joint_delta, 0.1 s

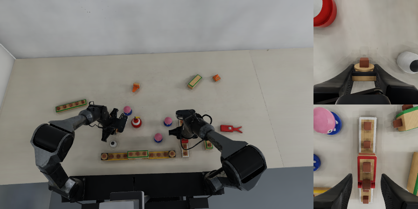R joints 27 86 -36 -1 40 27, 205 -200 70, 5 0 -100, 1 -100 0, 46. L joints -26 109 -52 -15 36 96, 262 141 19, -5 -15 -99, -95 32 0, 31. Camera -40 -48 1013, 40 -3 -92, -5 -100 1

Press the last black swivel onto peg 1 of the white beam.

R497492491501514501501 L500500500500500500469
